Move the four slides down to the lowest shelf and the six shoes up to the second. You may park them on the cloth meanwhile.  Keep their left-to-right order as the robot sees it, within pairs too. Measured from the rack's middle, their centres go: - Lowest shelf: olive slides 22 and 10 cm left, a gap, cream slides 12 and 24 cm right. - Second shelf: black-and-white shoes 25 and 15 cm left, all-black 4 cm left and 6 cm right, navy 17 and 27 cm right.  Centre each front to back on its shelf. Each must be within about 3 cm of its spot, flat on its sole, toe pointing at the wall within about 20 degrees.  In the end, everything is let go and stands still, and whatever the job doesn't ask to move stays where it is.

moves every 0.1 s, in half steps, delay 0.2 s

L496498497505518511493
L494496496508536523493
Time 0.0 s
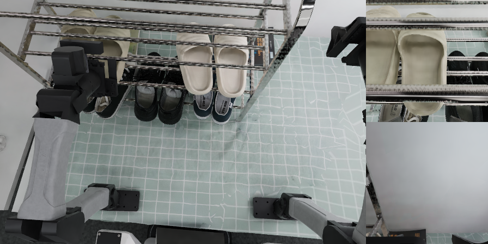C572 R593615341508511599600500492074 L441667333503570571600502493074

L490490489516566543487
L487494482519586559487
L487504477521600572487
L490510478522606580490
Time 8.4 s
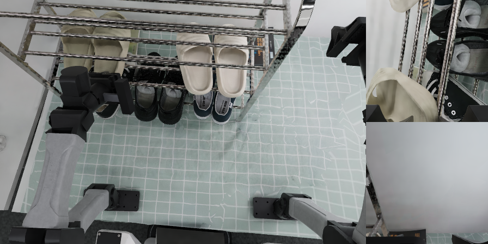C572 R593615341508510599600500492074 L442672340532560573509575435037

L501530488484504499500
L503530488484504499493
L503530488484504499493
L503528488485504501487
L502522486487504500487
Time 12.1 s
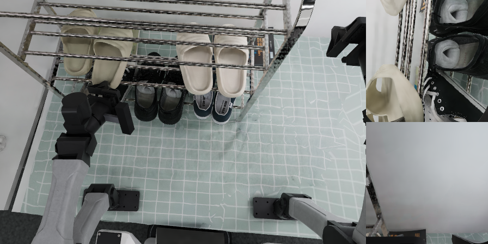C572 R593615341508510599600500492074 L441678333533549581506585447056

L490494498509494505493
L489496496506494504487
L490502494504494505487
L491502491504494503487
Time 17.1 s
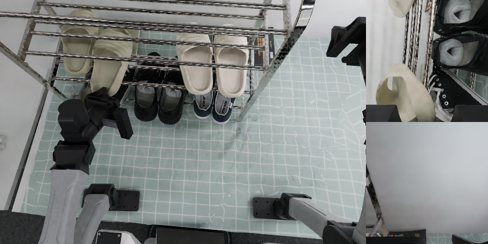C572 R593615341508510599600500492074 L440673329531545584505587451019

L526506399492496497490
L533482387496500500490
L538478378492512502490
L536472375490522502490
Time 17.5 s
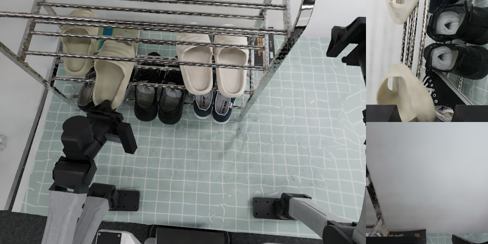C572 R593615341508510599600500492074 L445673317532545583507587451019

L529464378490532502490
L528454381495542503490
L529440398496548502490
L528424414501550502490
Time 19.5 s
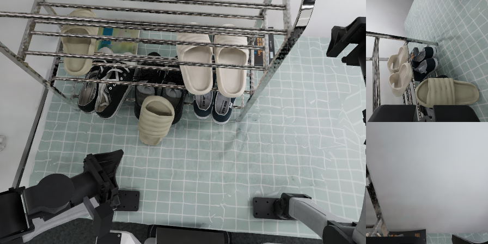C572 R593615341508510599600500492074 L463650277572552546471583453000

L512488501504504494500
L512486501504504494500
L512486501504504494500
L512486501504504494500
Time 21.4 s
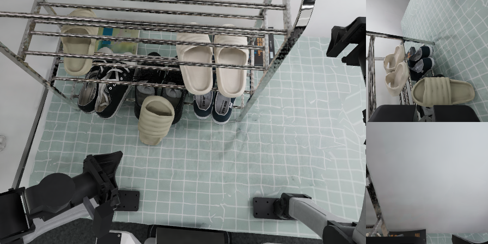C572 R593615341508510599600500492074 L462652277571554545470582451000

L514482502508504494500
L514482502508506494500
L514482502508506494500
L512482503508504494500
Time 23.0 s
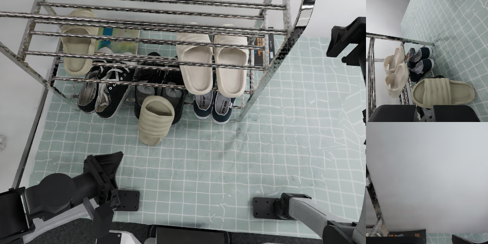C572 R593615341508510599600500492074 L462652276572554544469582451000

R490522478488498493493 L512482506506502493500
R481542456473498486493 L512482503506502493500
R451570419458488476487 L512482503506504493500
R424586386445478468487 L514482502506504493500
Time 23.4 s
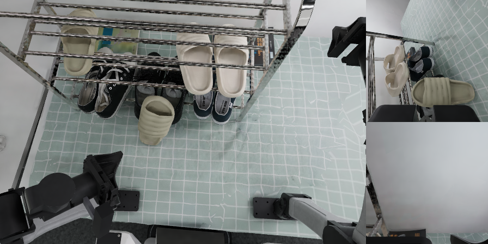C572 R593615340507512599600500493067 L462652277571554545469582451000

R402588372443468467487 L512482503507504492500
R397590370443462467500 L512482503506504493500
R382600394442462476500 L512482503506504493500
R368612416442464485500 L512482503507504492500
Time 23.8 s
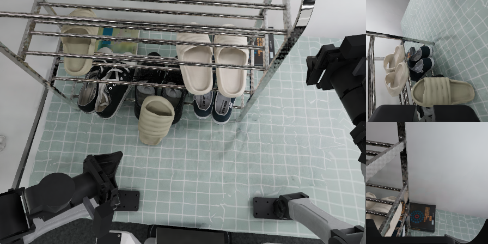C572 R576625327493533594599488512047 L462652277571554545470582451000

R352612439447468490500 L512482503506504493500
R341610458451472494500 L512482503506504493500
R330592481464476499500 L512482503506504493500
R322570498478480506500 L514482502506504493500
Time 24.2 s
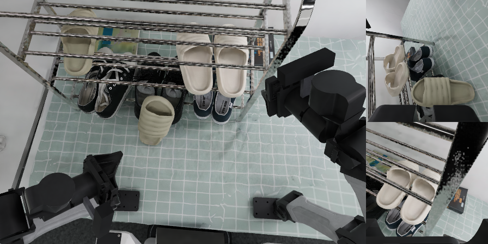C572 R549638314471555579590488541047 L462652277571554545470582451000

R322560507487488510500 L514482502507504492500
R315556512493492512500 L512482503507504492500
R323556513495496513500 L512482503507504492500
R329558512497498512500 L512482503506504493500
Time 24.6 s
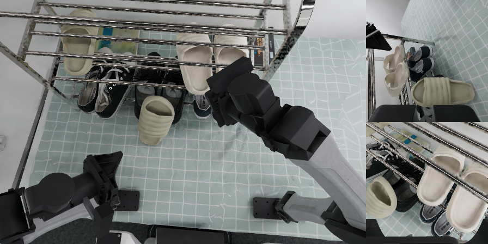C572 R520653311461567563582495557047 L462652277571554545469581451000

R384552508498498505500 L512482503506504493500
R432542506497498499500 L512482506506502493500
R473520508 L512482506506502493500
R487502510 L512482506507502492500
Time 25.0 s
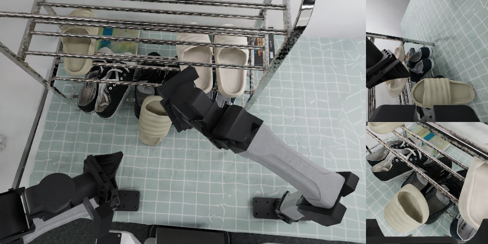C572 R496665309456570557578498562047 L462652276572554544469581451000

R489498510 L512482506507504492500
R489500510 L512482503507504492500
R492504511 L512482503508504494500
R492504511 L514482502508506494500
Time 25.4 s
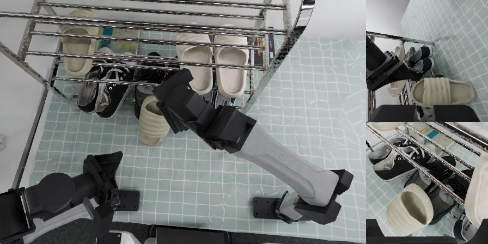C572 R495666309456570556578498563047 L462652277571554545470581451000

R492504511 L514482502508506494500
R492504511 L513482505508504494500
R492504511 L512482503507504492500
R492504511 L512482506506502493500
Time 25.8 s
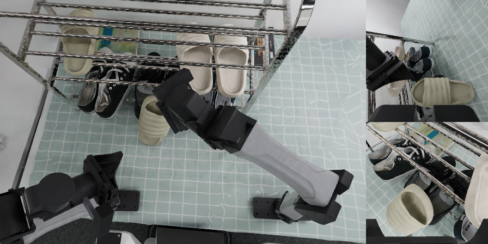C572 R495666309456570556578498563047 L462652276572554544469581451000

R492506511 L512482506506502493500
R492506511 L512482506507502492500
R492506511 L512482506507504492500
R492506511 L512482506507502492500
R492506511 L512482506508502494500
R493504508 L513482505508504494500
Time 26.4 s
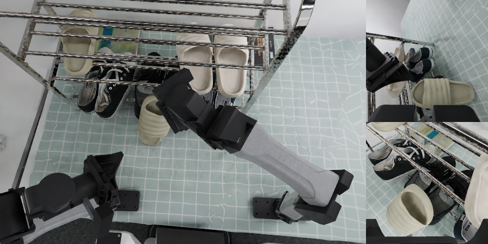C572 R495666309456570556578498563047 L462652276572554544469581451000

R494502507 L513482505508504494500
R497500504 L512482506507504492500
R499498503 L512482503506504493500
L512482503506504493500
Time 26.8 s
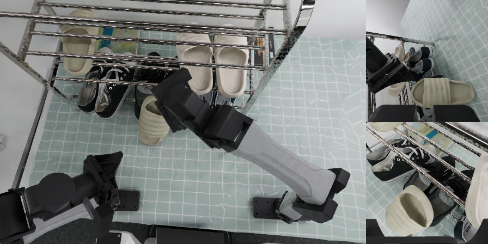C572 R494667310457570557579498562047 L462652276572554544469581451000

L513482505508504494500
L513482505508504494500
L513482505508504494500
L513482505508504494500
L512482506508504494500
R480490509510476511500 L512482506507502492500
R462482518518454520500 L512482503506504493500
R463496529527428525500 L513482505507504492500
R477504531533412528500 L513482505508504494500
R486520535526428523500 L513482505508504494500
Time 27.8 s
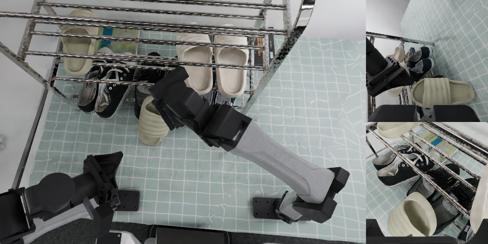C572 R490667313449565556573499568047 L462652276572554544469581451000

R480528534519446517500 L513482505508504494500
R458506518516462515500 L512482506508504494500
R444496509512472512500 L512482506507502492500
R444514502505480506500 L513482505506504493500
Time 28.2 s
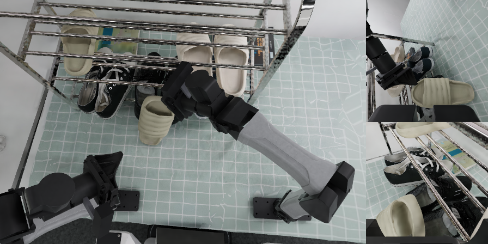C572 R491673322431556545554498584047 L462652276572554544469581451000

R446520499501486502500 L513482505507504492500
R456514492501488502500 L513482505508504494500
R466508489501490502500 L513482505508504494500
R480500490501492502500 L513482505508504494500
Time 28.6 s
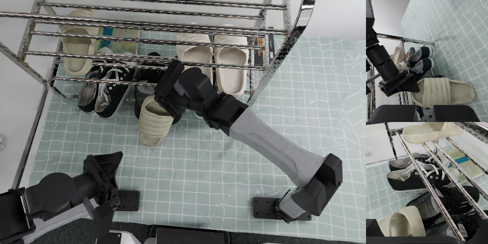C572 R484676324427554542549497587047 L462652276571554545469581451000

R486496493501494502500 L513482505508504494500
R490496494501494502493 L513482505508504494500
R490498494501494502493 L513482505508504494500
R491500491500494500487 L512482503506504493500
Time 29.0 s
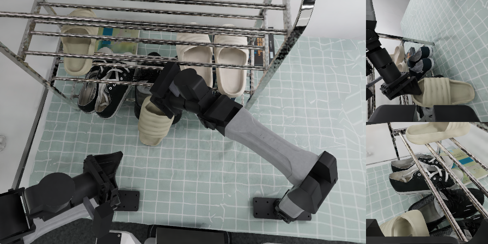C572 R482677324426553542548497588045 L462652276571554545469581451000

R492502493500494500487 L512482506507502492500
R494502492500494500487 L512482506507502492500
R496500495500496500487 L512482506507502492500
R496500495500496500493 L512482506507502492500
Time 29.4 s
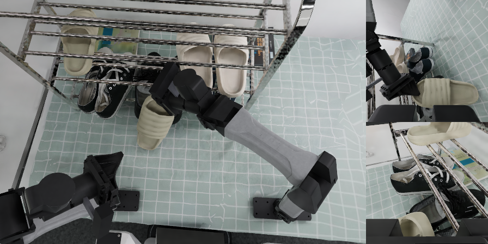C572 R481677323426553541547497588024 L462652276572554544469581451000

R496500497500496500488 L512482506507502492500
R496500497502496499488 L512482506508502494500
R496500497502496499493 L512482506508502494500
R497502499502496499489 L510482506506502493500
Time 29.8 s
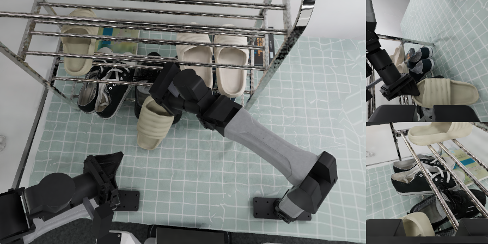C572 R481677323426553541547497588020 L462652276572554544469581451000

R497500499502496499493 L508482507506500493500
R499500498502498499493 L508482507506498493500
R508502489497498495493 L508482507506500493500
R518504483493500490490 L508482507506500493500
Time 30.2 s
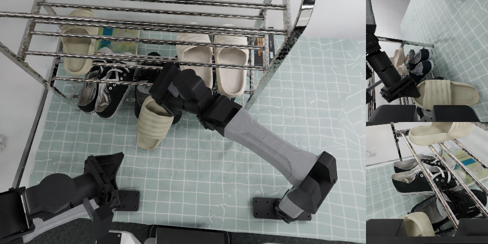C572 R481677323426553540546497589019 L463652276573554543468581452000

R518484474494502492490 L510482506506500493500
R518466467494502496490 L510482506506500493500
R515470475498502496490 L512482506506502493500
R516474488502500499490 L512482506506502493500
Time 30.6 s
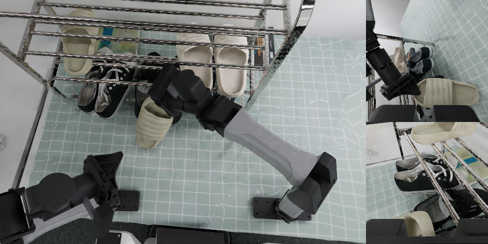C572 R480676321426555539545498589017 L462652276572554544469581451000

R513474490 L512482503506504493500
R513474490 L512482503507504492500
R512474488 L514482502508504494500
R513474490 L512482503507504492500
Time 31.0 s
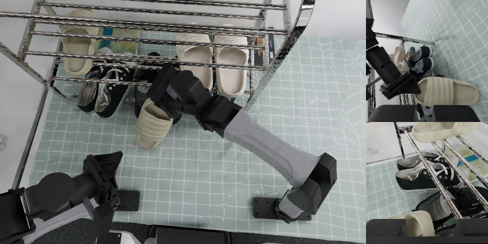C572 R481676320427556539546499589016 L462652277571554545469581451000

R513474490 L513482505506504493500
R513474490 L511482504506502493500
R513474490 L512482506506502493500
R513474490 L512482506506502493500
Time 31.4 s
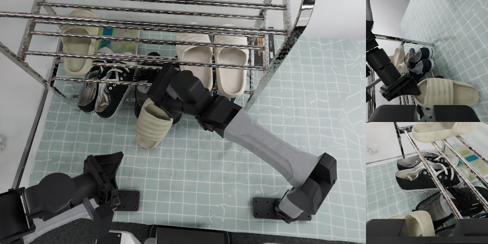C572 R481676320427556539546499589016 L462652276572554544469581451000

R512474488 L512482506507502492500
R510476489 L512482506507502492500
R506480493 L512482506507502492500
R503488496 L512482506507502492500
R501492497 L512482506506502493500
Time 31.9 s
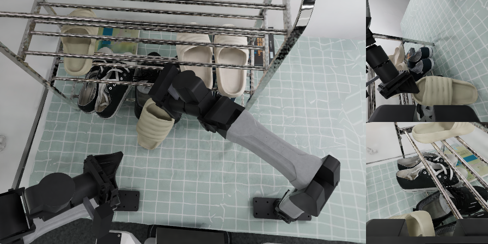C572 R482674319427556539546498589016 L462652276572554544469581451000

R501494497 L512482506507502492500
R502492499 L512482506507502492500
R502492499 L512482506507502492500
R501492497 L512482506506502493500
R501492497 L512482506507502492500
R501492497 L512482506507502492500
R502492499 L512482506507502492500
R501492497 L512482506506502493500
R501492497 L512482506507502492500
R501492497 L512482506507502492500
R501492497 L512482506507502492500
R502492499 L512482506507502492500
R504488498494510507490 L507496501502502499500
R505486497489522514490 L501508497497502504500
R510486489475540523490 L501508497
R512490479464550530490 L502506499
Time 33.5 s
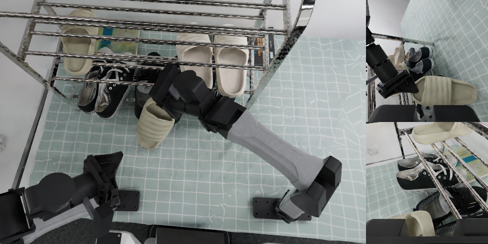C572 R482673319427556540548499588016 L462652276572554544469581451000

R514498473454558535490 L506502499
R512502474450564539490 L507498501
R511502477449566542490 L507498501
R515500480451566545490 L507498501
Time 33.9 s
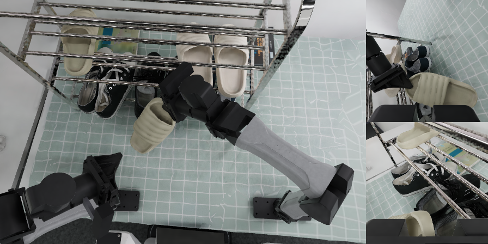C572 R486671316431555548566518573016 L461653276570556544467580450000

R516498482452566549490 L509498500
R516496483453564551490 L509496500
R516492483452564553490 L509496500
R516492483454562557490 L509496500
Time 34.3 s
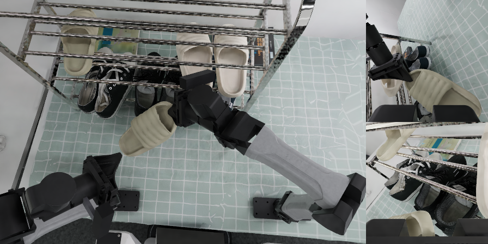C572 R491671312439556556579544543016 L461653276570556544468580449000

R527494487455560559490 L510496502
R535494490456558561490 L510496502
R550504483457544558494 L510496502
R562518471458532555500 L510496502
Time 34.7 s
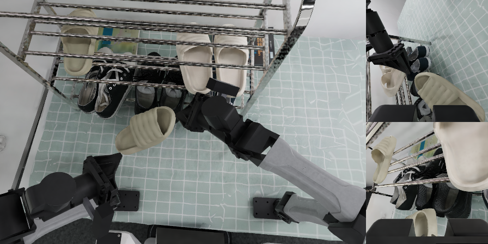C572 R497668308443553562572569508004 L461653276570556544468580449000

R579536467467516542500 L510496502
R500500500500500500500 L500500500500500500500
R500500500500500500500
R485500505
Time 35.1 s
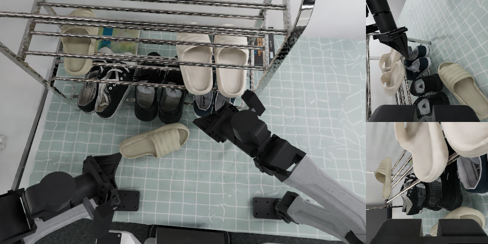C572 R509668304443549565554583485000 L461653276570556544468580448000

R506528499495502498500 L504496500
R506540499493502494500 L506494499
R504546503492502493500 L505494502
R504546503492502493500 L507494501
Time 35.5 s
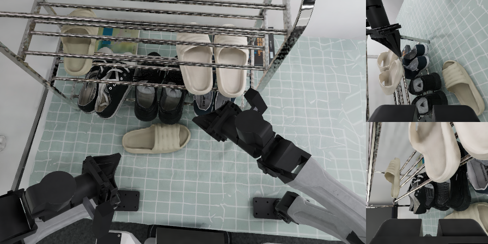C572 R507663303440545566552585489000 L460654276569557544468579447000

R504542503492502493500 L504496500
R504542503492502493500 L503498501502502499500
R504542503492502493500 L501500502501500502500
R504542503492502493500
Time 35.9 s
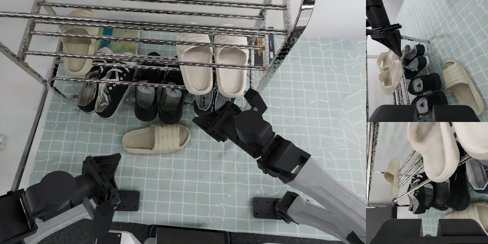C572 R507663303440545566552585489000 L460654276569557544468579447000

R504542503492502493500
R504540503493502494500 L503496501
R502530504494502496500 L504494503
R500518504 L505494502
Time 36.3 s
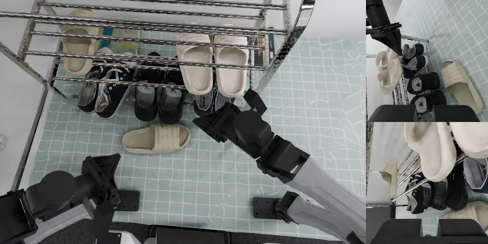C572 R508665303441547565553584488000 L460655276568558544468578447000

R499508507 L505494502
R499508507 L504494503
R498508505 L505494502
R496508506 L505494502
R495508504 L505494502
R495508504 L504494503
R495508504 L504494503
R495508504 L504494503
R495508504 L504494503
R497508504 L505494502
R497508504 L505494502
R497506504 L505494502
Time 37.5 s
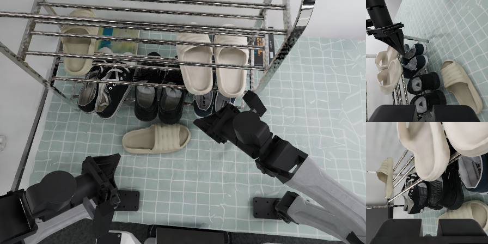C572 R508667303442549565554583486000 L460655276568558544468578447000

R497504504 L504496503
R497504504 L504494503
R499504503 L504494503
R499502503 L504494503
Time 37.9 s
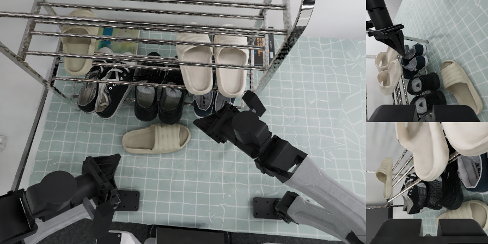C572 R508668303442549565554583486000 L460655275569558543467578447000

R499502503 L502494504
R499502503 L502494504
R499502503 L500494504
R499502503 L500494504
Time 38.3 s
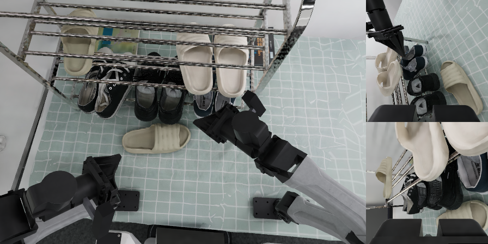C572 R508668303442549565554583486000 L460655275569559543467578447000

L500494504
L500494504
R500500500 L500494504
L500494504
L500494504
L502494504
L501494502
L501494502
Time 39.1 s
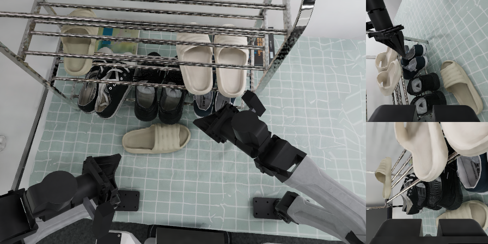C572 R508668303442550565554583485000 L460655276569559543467578447000

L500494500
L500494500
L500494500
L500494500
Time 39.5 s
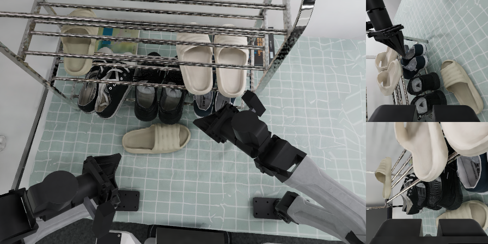C572 R508668303442550565554583485000 L460655276568559543466578447000

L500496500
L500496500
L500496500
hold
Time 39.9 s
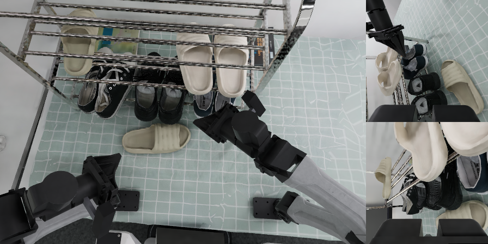C572 R508668303442550565554583485000 L460655276568559543466578448000

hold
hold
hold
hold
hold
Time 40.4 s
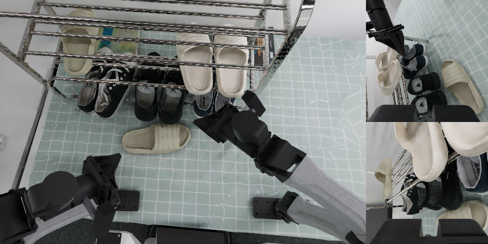C572 R508668303442549565554583486000 L460655276568559544466578447000

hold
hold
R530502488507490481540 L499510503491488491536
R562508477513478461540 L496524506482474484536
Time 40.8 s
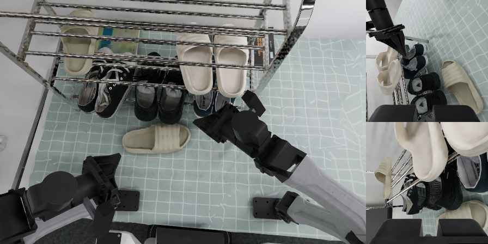C572 R508668303442549565554583486000 L460655276568558544467578447000

R622500467524466433540 L495548503462456471528
R666486457532456414524 L496568500449442462506
R693460453540452406508 L489582501439426451500
R704446450543448400500 L489586505437414446500
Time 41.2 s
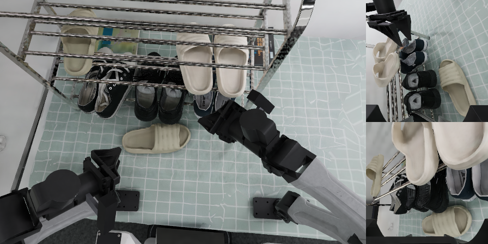C572 R519670303448555565569572494051 L459658277565559548481574435037

R705448447538452398500 L485590511437406441500
R701456447532456394500 L490592511441406440500
R703456446524466387500 L494590512444410438500
R708450448520474382500 L502588513448416436500
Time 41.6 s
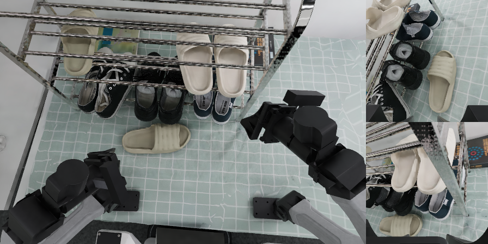C572 R549659301464558573592535518056 L452672280549563560534550420035

R696442447513484388500 L500588518447414434500
R686436450509494396500 L501590522446414433500
R631452463503498426500 L504590527447418430500
R584470480499500452500 L506590531449420425500
